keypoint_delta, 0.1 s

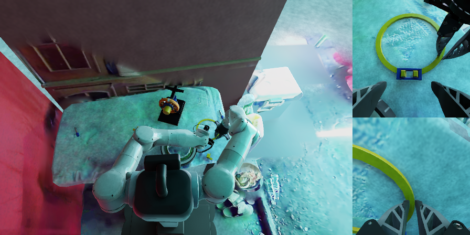R 270 1305 600, -30 94 -16, 47 0 -88, 11. L 179 1253 569, 21 89 41, 89 0 -46, 67. Camera 1320, 0 86 50, 100 0 0

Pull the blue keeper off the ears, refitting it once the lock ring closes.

R500500500505500491495500509 L502509505496500504504499500
